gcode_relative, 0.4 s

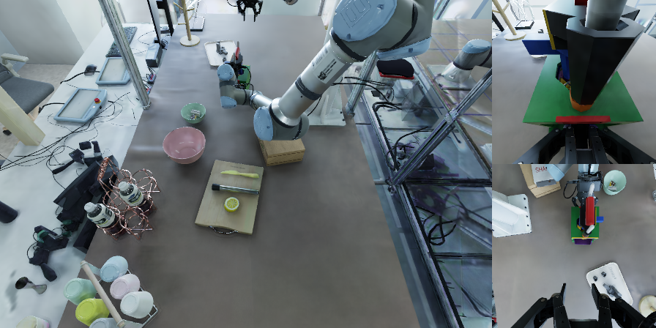R 403 -358 339, 0 0 -100, 99 -14 0, 54. L 480 -91 64, -9 -60 -80, -99 15 1, 23. Camera 397 1114 1000, 1 -59 -81, -100 -2 1

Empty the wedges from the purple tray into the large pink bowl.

T1 G91 G1 X0.0 Y0.0 Z0.0 A0.0 B0.0 C0.0 S54.5
T2 G91 G1 X6.8 Y50.2 Z1.2 A0.0 B0.0 C0.0 S0.0
